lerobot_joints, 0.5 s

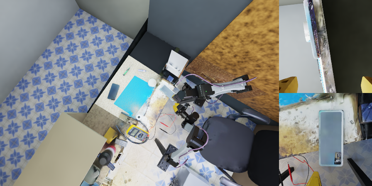R joints 42 76 70 -66 17 49, 238 -158 197, 41 -1 -91, -16 -99 -6, 92. L joints -89 138 53 55 -68 68, 162 -101 0, 94 -30 -18, -14 15 -98, 61. Camera 389 137 1120, 9 -14 -99, -84 -54 0
{"right_j1.pos": 42.0, "right_j2.pos": 76.4, "right_j3.pos": 70.3, "right_j4.pos": -66.0, "right_j5.pos": 16.5, "right_j6.pos": 49.0, "right_grip.pos": 99, "left_j1.pos": -88.8, "left_j2.pos": 137.7, "left_j3.pos": 53.0, "left_j4.pos": 54.8, "left_j5.pos": -68.3, "left_j6.pos": 67.5, "left_grip.pos": 65}

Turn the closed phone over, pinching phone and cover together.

{"right_j1.pos": 42.4, "right_j2.pos": 77.3, "right_j3.pos": 68.9, "right_j4.pos": -67.2, "right_j5.pos": 18.3, "right_j6.pos": 49.5, "right_grip.pos": 100, "left_j1.pos": -89.0, "left_j2.pos": 151.7, "left_j3.pos": 69.9, "left_j4.pos": 77.2, "left_j5.pos": -78.7, "left_j6.pos": 86.6, "left_grip.pos": 64}
